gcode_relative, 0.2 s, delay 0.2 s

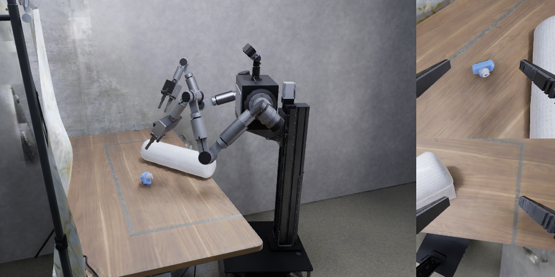R 602 -270 246, 43 21 -88, 43 -90 0, 92. L 604 270 222, 55 -26 -79, -43 -90 0, 92. Base. Head 0 46. Camera 397 1900 841, -3 -94 -34, -100 3 0

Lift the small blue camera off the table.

M100 (base) 9.6 0.8 -0.4
